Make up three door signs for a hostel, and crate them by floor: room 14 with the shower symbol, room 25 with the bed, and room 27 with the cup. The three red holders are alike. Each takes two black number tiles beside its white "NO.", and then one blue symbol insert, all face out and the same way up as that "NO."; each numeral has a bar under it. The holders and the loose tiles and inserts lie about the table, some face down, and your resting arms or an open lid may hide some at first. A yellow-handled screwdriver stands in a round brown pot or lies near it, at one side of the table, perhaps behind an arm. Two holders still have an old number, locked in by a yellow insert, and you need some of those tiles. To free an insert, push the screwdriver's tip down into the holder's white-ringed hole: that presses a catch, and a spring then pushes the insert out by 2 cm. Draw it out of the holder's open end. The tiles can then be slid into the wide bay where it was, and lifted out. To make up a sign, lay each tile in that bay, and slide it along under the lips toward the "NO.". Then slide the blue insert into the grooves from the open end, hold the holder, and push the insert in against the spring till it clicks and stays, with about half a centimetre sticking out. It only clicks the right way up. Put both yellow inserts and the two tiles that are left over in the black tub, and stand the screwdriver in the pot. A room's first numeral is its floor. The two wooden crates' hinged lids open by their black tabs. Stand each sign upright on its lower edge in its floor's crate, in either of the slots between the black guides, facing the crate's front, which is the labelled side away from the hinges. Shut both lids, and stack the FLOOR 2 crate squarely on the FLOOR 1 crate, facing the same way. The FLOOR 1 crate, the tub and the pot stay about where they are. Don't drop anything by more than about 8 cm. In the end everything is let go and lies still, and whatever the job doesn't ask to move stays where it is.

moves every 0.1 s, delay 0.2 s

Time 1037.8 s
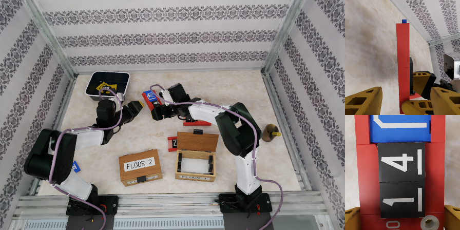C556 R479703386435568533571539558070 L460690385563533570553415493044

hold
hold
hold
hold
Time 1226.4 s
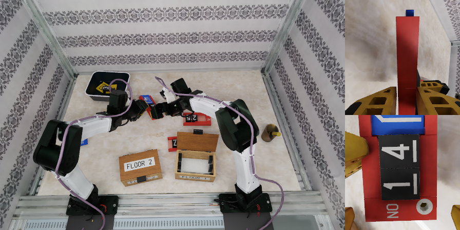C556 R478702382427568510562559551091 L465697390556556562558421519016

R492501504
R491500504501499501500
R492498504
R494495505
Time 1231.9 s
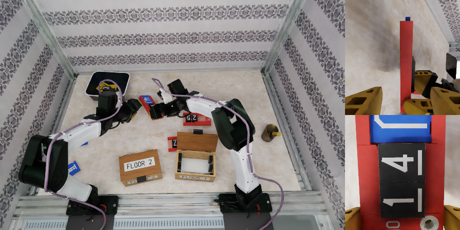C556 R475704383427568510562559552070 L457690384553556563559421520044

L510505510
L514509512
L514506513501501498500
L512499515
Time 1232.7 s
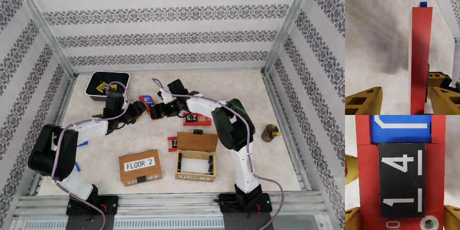C556 R475704383427568510562559552070 L462697386556557560560422519044

L506497511
L507497511
L505495510
L503492510501498498500
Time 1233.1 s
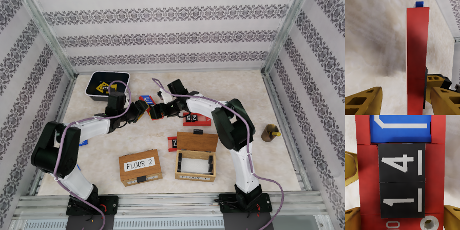C556 R475704383427568510562559552070 L464699387556558559560422519044

L501490510502498498500
L501490509502498498500
L500491508501497498500
L500491508501497498500
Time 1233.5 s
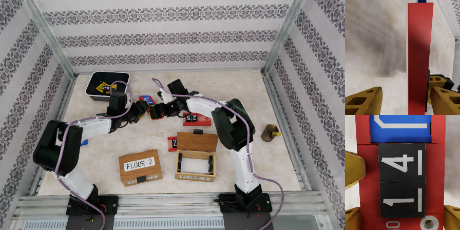C556 R475704383427568510562559552070 L464699388557557559560422519044

L500492507
L499496505
L499499502
hold
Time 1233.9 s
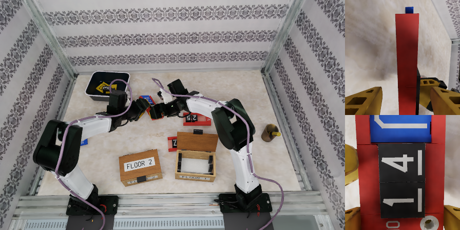C556 R475704383427568510562559552070 L465697390557556561558421518044

hold
hold
hold
L500500500500500501464
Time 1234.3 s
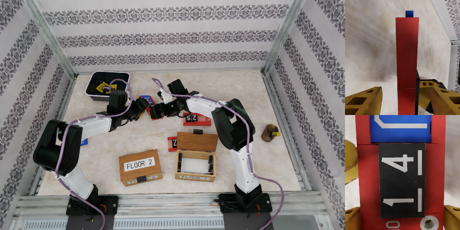C556 R475704383427568510562559552070 L465697390556556561558421519044

L500500500500500500464
L500500500500501500481
L500500499500501500493
L500500499500501500493
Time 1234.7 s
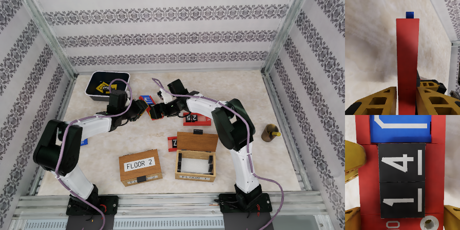C556 R475704383427568510562559552070 L464697390556556561558421519016

L500500500500500500493
hold
hold
R500501500500500500522
R500501500500500500522
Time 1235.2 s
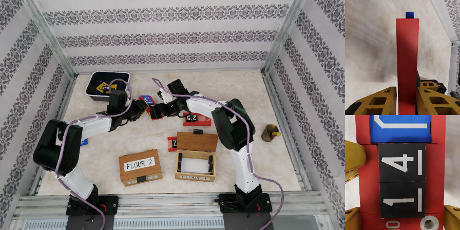C556 R475704383427568510562559552070 L465697390556556561558421519016

R500501500500500500515
R500502500 L500498500
R501503500 L500496500
R501503500 L500496500
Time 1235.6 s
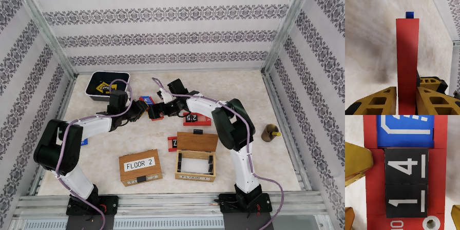C556 R475704383427567510562559552091 L464698390556557561558421520016

R509499497498500499500 L500497500
R517496494497499498500 L500497500
R525488491497499498500 L500497500
R531482490496500498500 L500497500
R531478488497501498500 L500497500
R525484486496500498500 L500497500
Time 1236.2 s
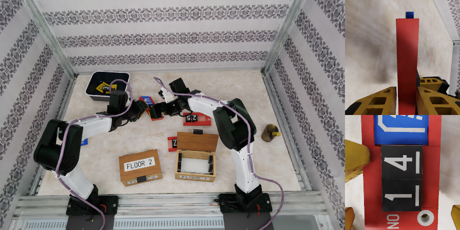C556 R478702384427568509561559553091 L464698390556557561558421520016

R520493486495501497500 L500497500
R517501487493501496500 L500497500
R516503489493502496500 L500497500
R511504490494502497500 L500497500
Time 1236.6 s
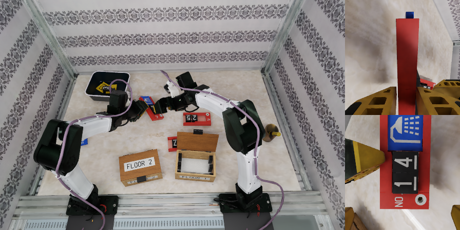C556 R483694384426567512561558553091 L464698390556557561558421520016

R506504491496501498500 L500497500
R501505490497500498500 L500497500
R499506490497500498500 L500497500
R498508492497500498500 L500498500
